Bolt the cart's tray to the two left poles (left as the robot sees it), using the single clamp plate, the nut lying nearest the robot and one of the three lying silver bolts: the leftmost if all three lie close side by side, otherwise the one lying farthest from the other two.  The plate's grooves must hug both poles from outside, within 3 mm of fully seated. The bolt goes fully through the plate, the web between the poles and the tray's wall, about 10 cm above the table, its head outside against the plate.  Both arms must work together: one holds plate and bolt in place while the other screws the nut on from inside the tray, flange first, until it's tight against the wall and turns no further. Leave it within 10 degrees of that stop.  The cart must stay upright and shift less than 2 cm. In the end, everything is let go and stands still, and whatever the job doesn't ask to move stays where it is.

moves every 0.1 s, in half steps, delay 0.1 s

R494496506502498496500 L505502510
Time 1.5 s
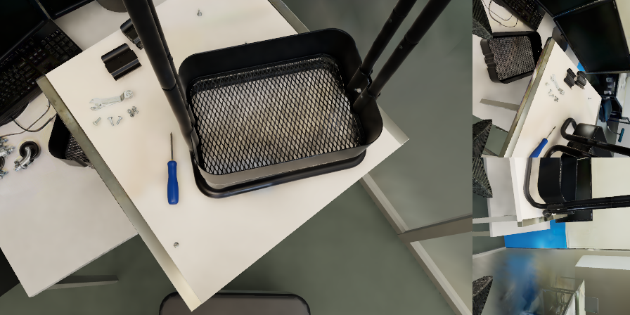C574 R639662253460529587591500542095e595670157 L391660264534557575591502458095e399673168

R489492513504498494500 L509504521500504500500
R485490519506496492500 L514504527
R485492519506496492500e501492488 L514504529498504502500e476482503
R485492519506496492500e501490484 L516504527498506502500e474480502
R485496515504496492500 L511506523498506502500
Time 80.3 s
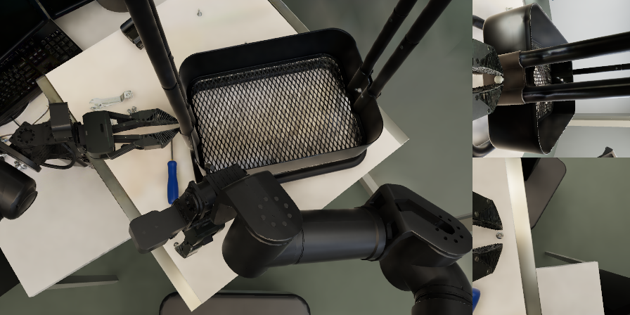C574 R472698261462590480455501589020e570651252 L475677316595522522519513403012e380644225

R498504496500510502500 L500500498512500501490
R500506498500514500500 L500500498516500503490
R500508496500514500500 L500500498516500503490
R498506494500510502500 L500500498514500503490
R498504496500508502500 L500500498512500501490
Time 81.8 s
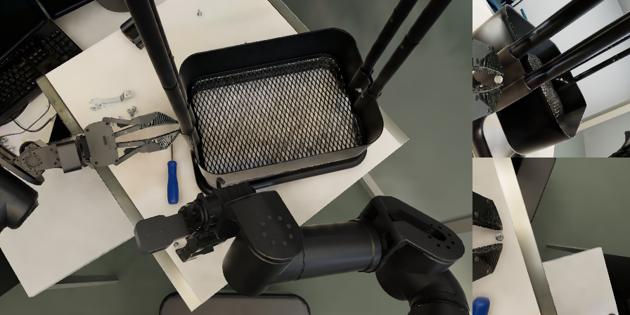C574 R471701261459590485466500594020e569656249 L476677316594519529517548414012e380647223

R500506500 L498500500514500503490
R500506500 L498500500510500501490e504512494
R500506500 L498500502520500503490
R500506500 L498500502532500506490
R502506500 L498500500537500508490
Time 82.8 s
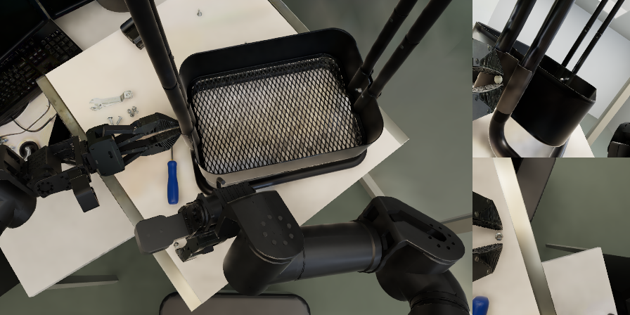C574 R471701261458590485465500594020e570656249 L476677316592512538509587451012e382651222

R502506500 L498498500538500506490e510522493
R500506500 L496498502536500506490
R500506500 L496498502536500506490
R502506500 L496498502536500506490
R502506498 L496500500520498505490
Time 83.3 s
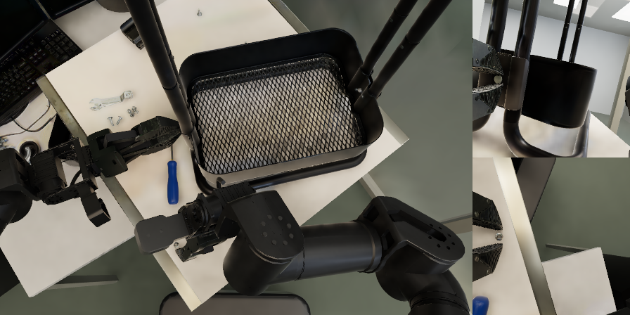C574 R471701261458590485465500594020e570656249 L476677316592504540502599484012e383654221

R500506500
R500506500
R502506500
R502506500
R500506500
R502506500
R502506500
R500506500
R500506500
R502506500
R502506500
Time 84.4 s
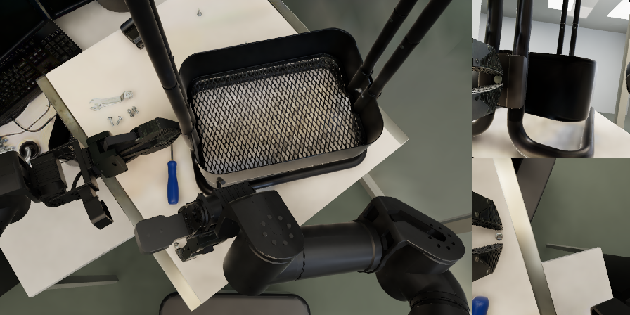C574 R471701261458590485465500594020e570656249 L476677316591504541502599486012e383654220

R500506500
R502504498 L502500500
R502502498 L504500502
R500500500 L504500502
R500498500 L504498502
R502498498 L506498502
R500496498 L506498502
R500496498 L506498500
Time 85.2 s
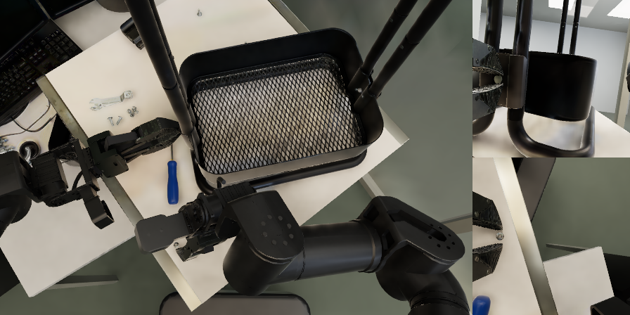C574 R472701261459590485466500594020e570656249 L476677316591504541501599486012e383654220

L504498500
L504498500
L504498500
L504498500
L504498500
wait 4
R500500500500500500493
R500500500500500500493
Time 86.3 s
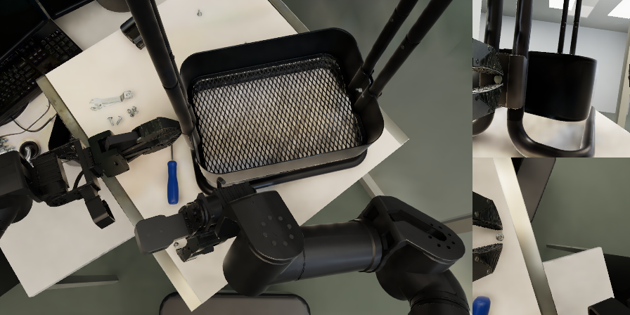C574 R472701261459590485466500594018e569656249 L477677316591504541501599486012e383654221

R500500500500500500489
R500500500500500500490
R500500500500500500492
R500500500500500500494
R500500500500500500495
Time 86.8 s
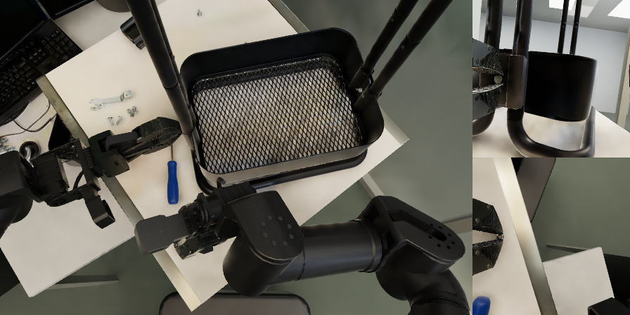C574 R472701261459590485466500594008e571655249 L477677317591504541501599486012e383654221

R500500500500500500495
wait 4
R500476500508492506493
R500452502517484511493
R502444506525478517493
R504450508527476518493
R506456508527476518493
R507456510525478519493
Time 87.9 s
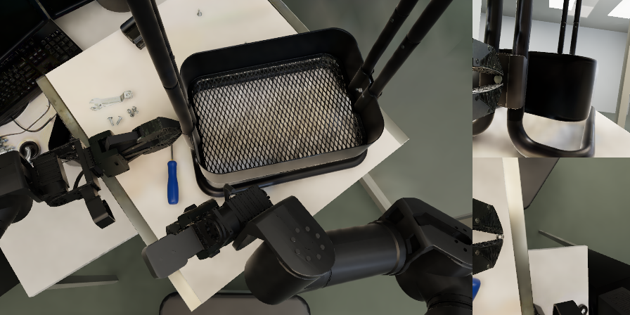C574 R471689261449586493450477583008e579653248 L477677317591504541501599486012e384654221

R509456510525478517493
R509456510527478516493
R509456510527478518493
R511458509525478519493
R513460511525478517493
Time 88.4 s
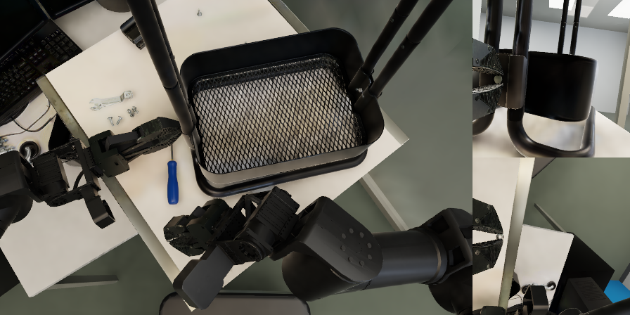C574 R472677262436577500440450562008e591651242 L477677316591504541501599486012e384654221

R513458513525478517493
R515458515525478519493
R515460519525478519493
R517462521525478517493
R517462521525478517493e521498481
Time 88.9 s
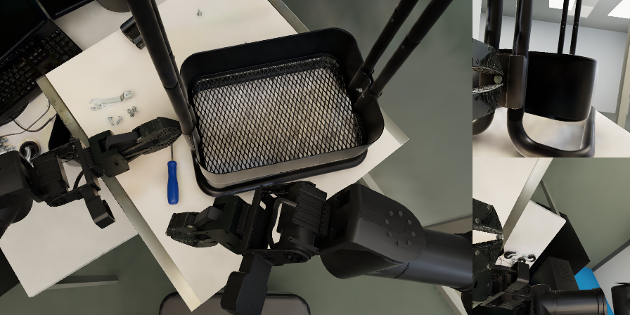C574 R474665264424565500439428533008e601649237 L477677316591504541501599486012e384654221

R517462523523478517493e515500485
R515462525523480519493
R518462527525480519493
R520464527525478517493
R520464531527480512493
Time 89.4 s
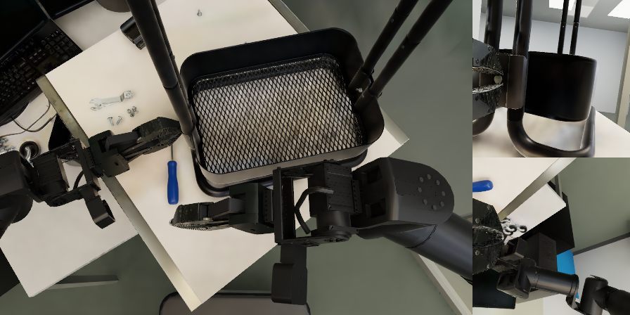C574 R478655267415552496447415502008e604647235 L477677316591504541501599486012e384654221

R520462535533482508493
R518462533534482506493
R518464533534482506493
R520466535534482504493
R520468539534482504493
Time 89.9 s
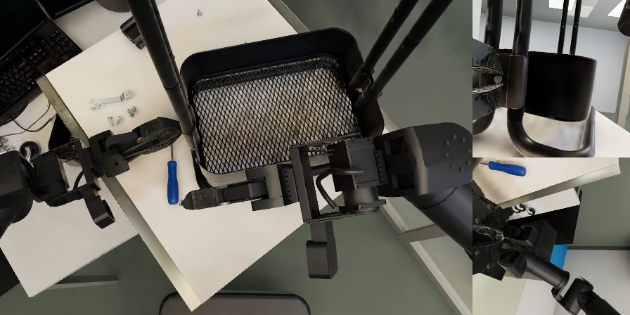C574 R483647274413549495454417468008e601643240 L477677316591504541501599486012e384654221

R518468541536484506493e470496528
R518472541536484506493e466500528
R516476541534482506493
R517480545532482504493
R515480545532482506493
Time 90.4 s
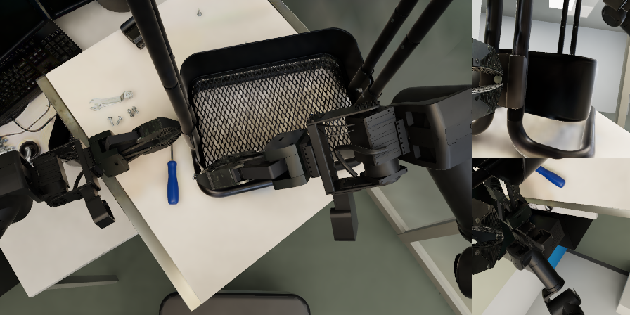C574 R488643284413548497465432436008e594642246 L477677316591504541501599486012e384654221

R513484543534480506493
R509486544533480508493
R511490545534482506493
R513498545540480504493
R515504547544476503493e549468483
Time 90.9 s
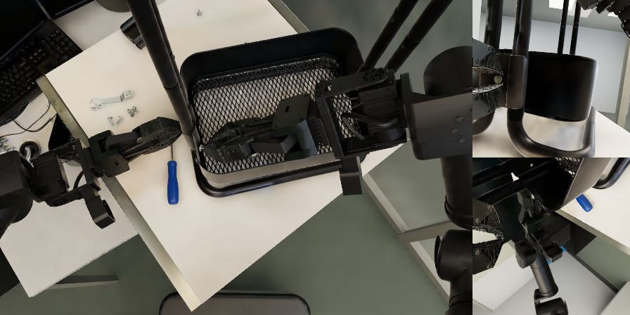C574 R490641295411545496478450416008e590640250 L477677316591504541501599486012e384654221

R515512549546474503493e555462481
R519526545546474499493e545470483
R514536537538480498493
R504528538532482500493
R502530540530482500493
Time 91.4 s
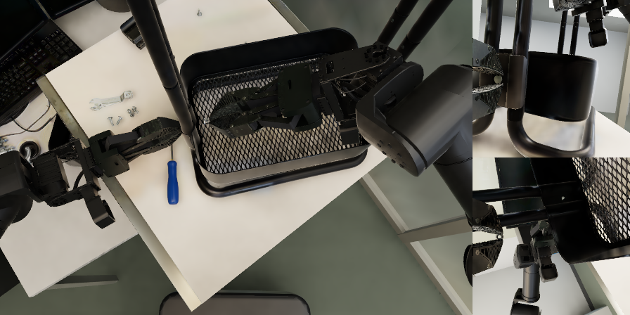C574 R491644306410543495498485401008e596636247 L477677316591504541501599486012e384654221

R498530540532482502493
R496528534530484502493
R496528526522486503493
R497524522518488501493
R499518514508494500493
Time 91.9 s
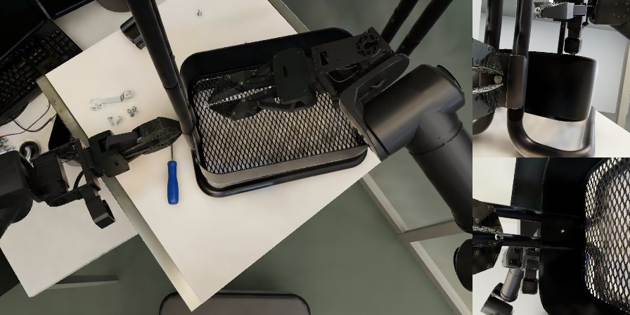C574 R490649315410543493512511401008e593638248 L477677316591504541501599486012e384654221

R499514510506496500493
R499512510510494501493
R499514510510494501493
R499514510506496500493
R498512508506496500493
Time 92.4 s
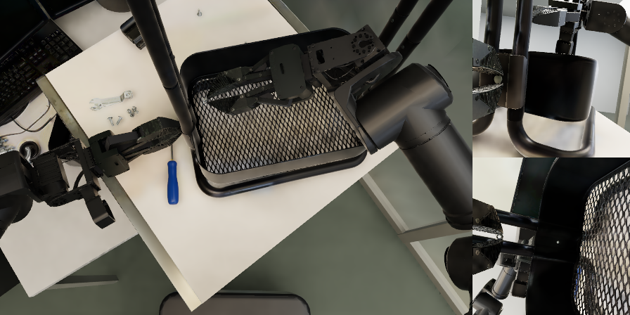C574 R489651317410543493517519403008e591639249 L477677316591504541501599486012e384654221

R498510508506496500493
R498510508506496502493
R500510506506496500493
R502510504
R502506502
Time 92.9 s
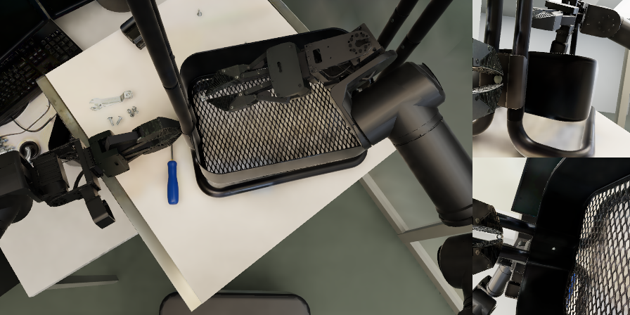C574 R489652319410543492520525405008e590639250 L477677316591504541502599486012e384654221

R502504500
hold
R502504500
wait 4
Re514476501
Re526448504
R504500504e528430506
R506498506e524422507
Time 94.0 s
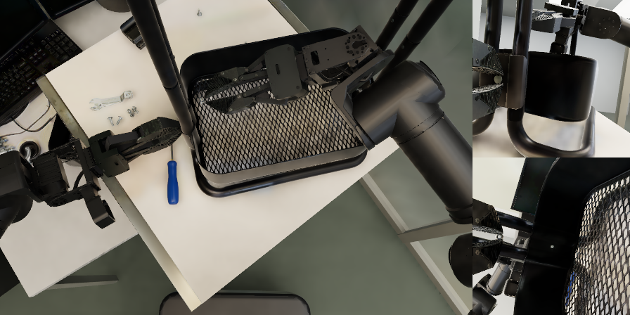C574 R488653318410543491521524405008e591634251 L477677316591504541502599486012e384654221

R504496508e518432505
R509488514500506502493
R509484512500506506493
R506490508500504504493
R502496504
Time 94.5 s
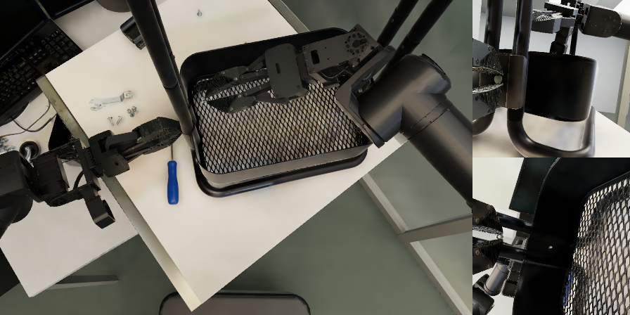C574 R489653319410543492520524405008e594626251 L477677316591504541502599486012e384654221

hold
R504502502
hold
hold
hold
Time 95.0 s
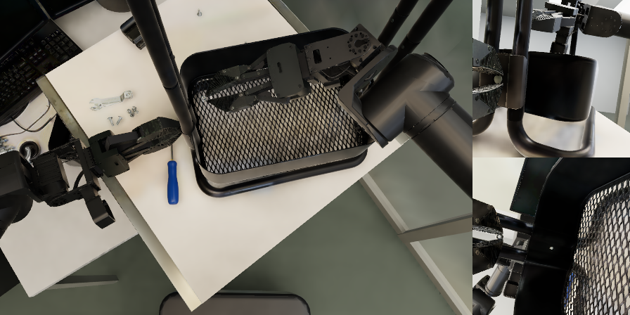C574 R489653319410543492520524405008e594625251 L477677316591504541502599486012e384654221

hold
hold
R498522500
R498544500
R498564498
R498564496
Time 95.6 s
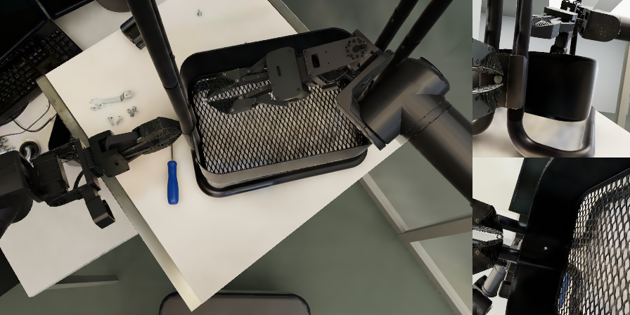C574 R489659319410543493519525405008e594627251 L477677316591504541502599486012e384654221

R498540496
R496534496
R496532498
R496538496
R498526498
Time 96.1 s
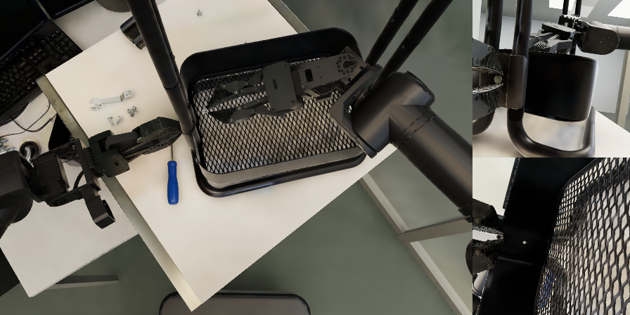C574 R488667319410543493519525405008e593631251 L477677316591504541502599486012e384654221

R494520496
R492518496
R492520494
R494516496
R496514498
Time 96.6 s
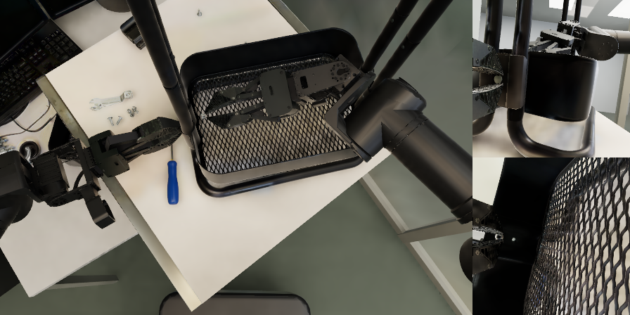C574 R487671319410543493519525405008e591633251 L477677316591504541502599486012e384654221

R496512498
R494514496
R494514496
R496510496
R498506498
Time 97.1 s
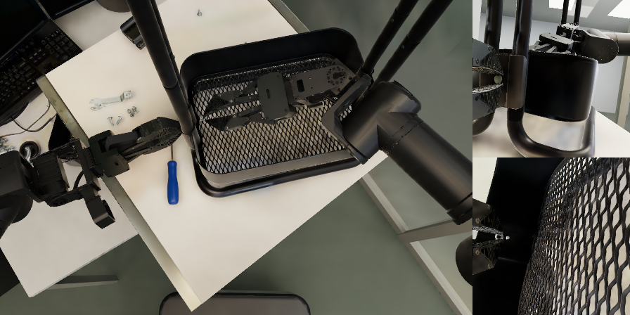C574 R486673318410543493519525405008e591634251 L477677316591504541502599486012e384654221

hold
hold
hold
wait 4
L500500500500500500514
L500500500500500500507
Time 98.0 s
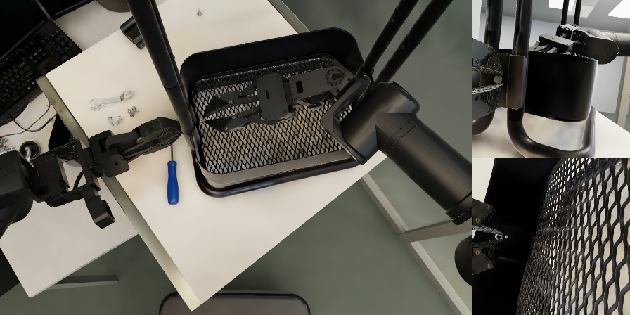C574 R486674318410543493519524405008e591634251 L477677316591504541502599486012e384654221

L500500500500500500505
hold
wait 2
L498502500
L496502500
L494502498
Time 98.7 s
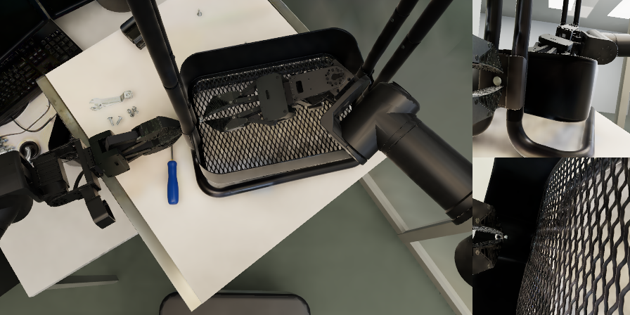C574 R486674318410543493519524405008e591634251 L477677316591504541502599487018e384654221

L492504500
L490506501
L488508501
L488508503
L486508503
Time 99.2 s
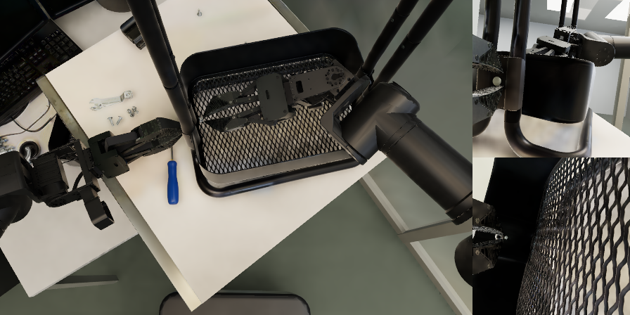C574 R486674318410543493519524405008e591634251 L477676315592503540503599487018e383654221

L486508503
L488508503
L490508505
L492508504
L492508504
L492508504
L492506502
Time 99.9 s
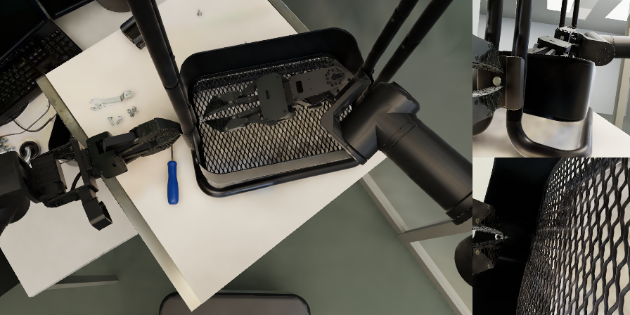C574 R486674318410543493519524405008e591634251 L476677316592503540502599487018e383654220

L494504502
L498502502
hold
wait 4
L502498500
L504496500
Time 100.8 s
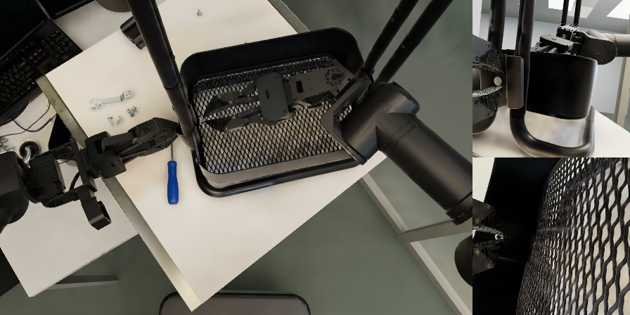C574 R486674318410543493519524405008e591634251 L475677316591504541502599486018e383654220

L504494500
L504494500
L506496502
L506496502
L506496502
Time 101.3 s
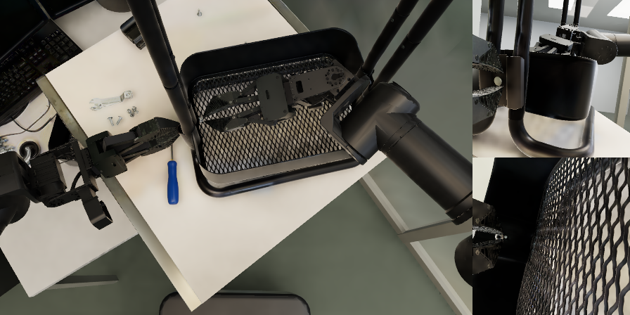C574 R486674318410543493519524405008e591634251 L476677316591504541501599486018e383654220

L506496500
L508496500
L506498500
L504498500
hold
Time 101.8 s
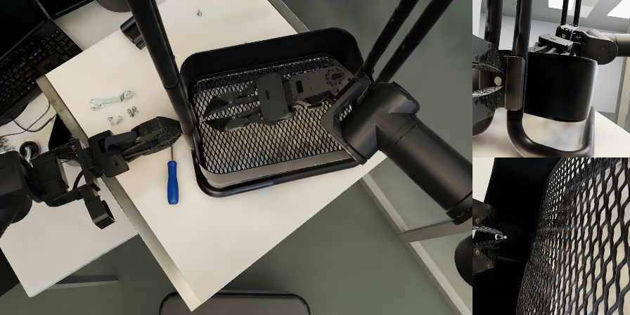C574 R486674318410543493519524405008e591634251 L477677316591504541501599486018e383654221

hold
L504498500
L504498500
L504500500
L504502500
L504502500
L502504500
L502506500
L502506498
L504504498
L504504498
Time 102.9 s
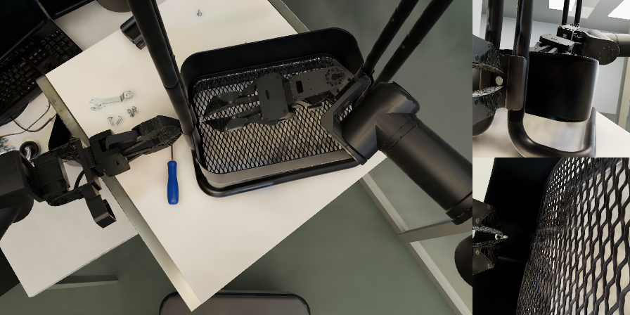C574 R486674318410543493519524405008e591634251 L477677317591504541502599487018e384655221

L502504496
L502504496
L502504496
L502502498
hold
L502502498
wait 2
L502502498
L502504498
L500504498
L498502498
L496502498
L494500498
L492500500
L490498501
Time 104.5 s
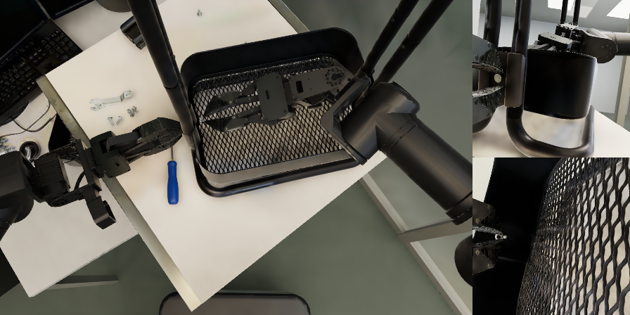C574 R486674318410543493519524405008e591634251 L477678316592504540502599486018e384655221

L490498503
L488498505
L490498505
L490498507
L490498507
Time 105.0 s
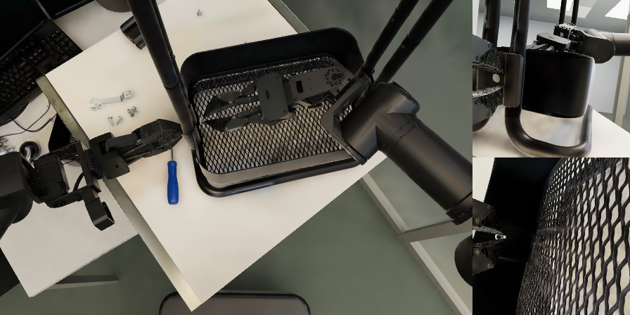C574 R486674318410543493519524405008e591634251 L476678315592504540502599486018e384654221

L490498507
L492498504
L496498504
L498498502
hold
hold
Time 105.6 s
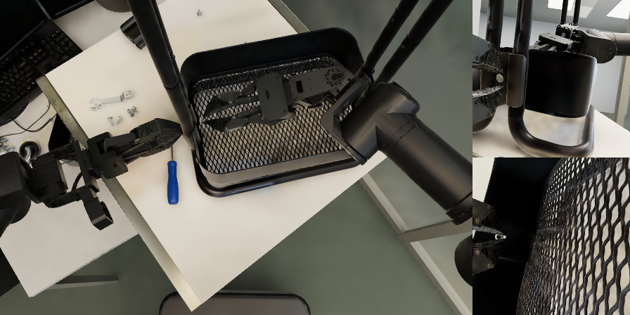C574 R486674318410543493519524405008e591634251 L476678316591504541502599486018e383654220

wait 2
L500498500
L500496500
L500498500500500500489
L500500500500500500489
L500500500500500500492
hold
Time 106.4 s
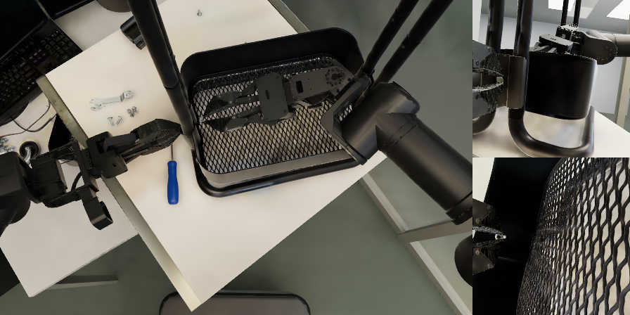C574 R486674318410543493519524405008e591634251 L476677316591504541502599487006e383654220

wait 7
L502500500
L504498502
hold
L504498502
L506498502
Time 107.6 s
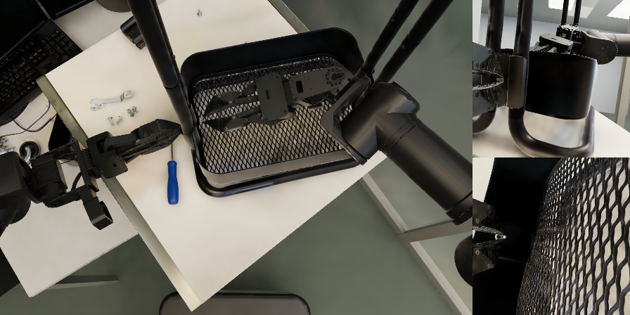C574 R486674318410543493519524405008e591634251 L476678316591504541502599486005e383654220

L506496500
L506496500
L506496500
L506496500
L506496500
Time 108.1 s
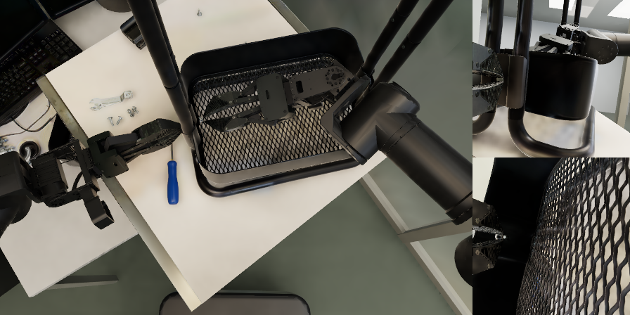C574 R486674318410543493519524405008e591634251 L476677316591504541501599486005e383654220

L506496500
L506496500
L506496500
L506496500
L506496500
L504496500
L504496500
L506496500
L504498500
L504498500
L504498500
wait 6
L500498498
hold
L500496498
L500496500
L500496500
L502496500
L502496500
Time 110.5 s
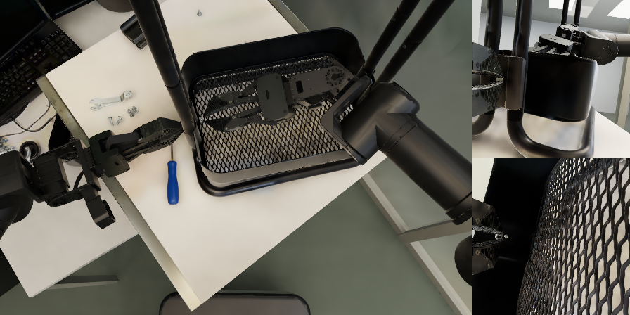C574 R486674318410543493519524405008e591634251 L477677316591504541502599486005e383654221

hold
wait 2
R500504502
R498508502
R496510502
R496512500
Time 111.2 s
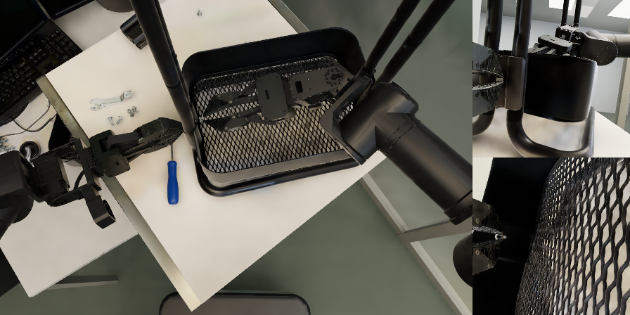C574 R486675319410543493519525405008e590635251 L477677316591504541502599486005e383654221

R498512502
R500510502
R500504500
hold
hold
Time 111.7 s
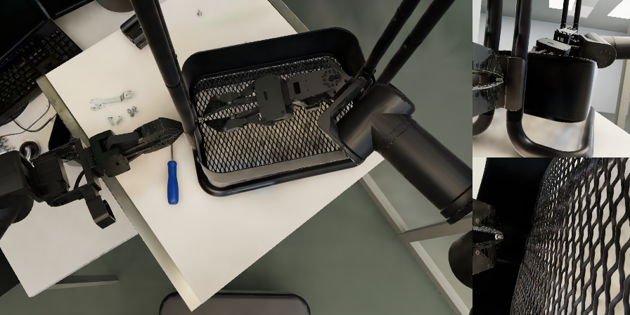C574 R485676319410543493519525405008e589636252 L477677316591504541502599486005e383654221

hold
R498500498
R494500498
R492500498
R492500498
R492500498
R492500498
R492498498
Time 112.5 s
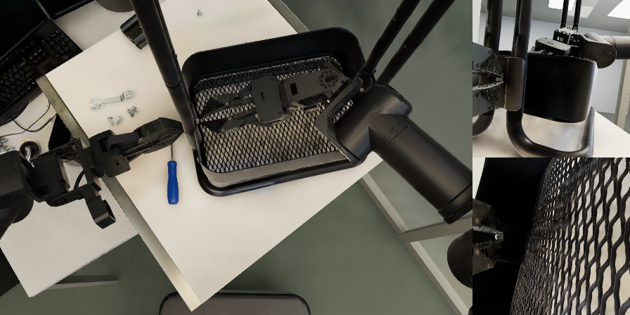C574 R484676318410543493519524405008e589636252 L477677316591504541502599486005e383654221

R492500498
R494500498
R496500498
R496498498
R496498498
R496498498
R496498498
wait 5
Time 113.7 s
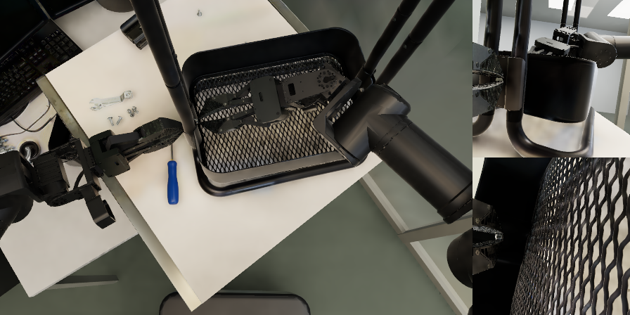C574 R483676319410543493519524405008e588635252 L477676316591504541502599486005e383654221

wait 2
R496500498
R494500498
R494498498
R494498498
R494498498
R494498498
R494498498
R494500498
R494500496
R494498498
R496498498
R496498496
R494498496
R494498496
R496498496
R492498496
R490498497
R490498497486500499493
R490498497472498498493
R490496497468498496493
R490496499470498494493
R490498499470498494493
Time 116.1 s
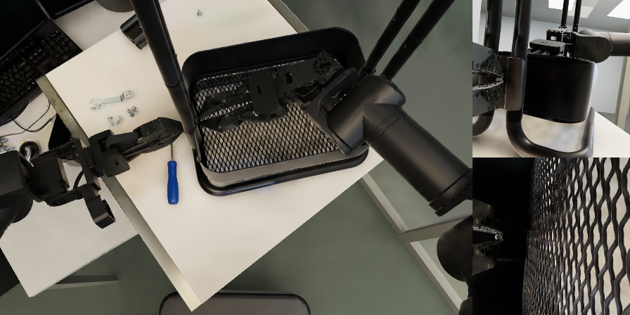C574 R483676318412544484519503402008e583634255 L477676316591504541502599486005e383654221

R488498499468500496493
R488498499468500496493
R488498499470498494493
R488498499470498494493
R488498499468500494493
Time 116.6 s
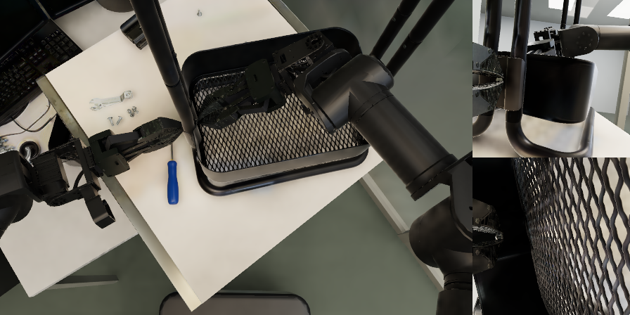C574 R483676318414542471519474405008e572631259 L477676316591504541502599486005e383654221

R488498499482500497493
R488498499
R490498497
R490498497
R490498497
R490498497
R490498497
R490498497
R490498497
R490498497
R490498497
R490498497
R490498497
R490498497500500502514
R490498497500500502507
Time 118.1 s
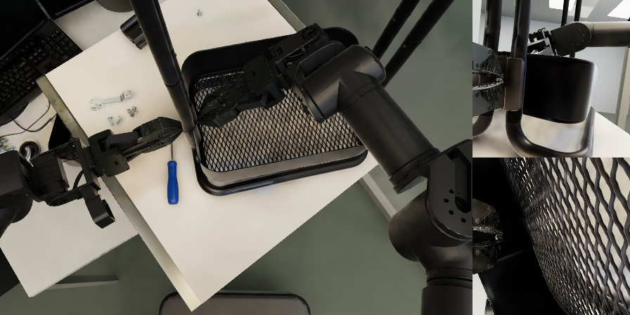C574 R483676319415541468518466408008e566630261 L477676317591504541502599487005e383654221

R490498497500498502505
R490500497 L502502498
R490498497 L502502498
R490498497 L502502498
R490498497 L502502498
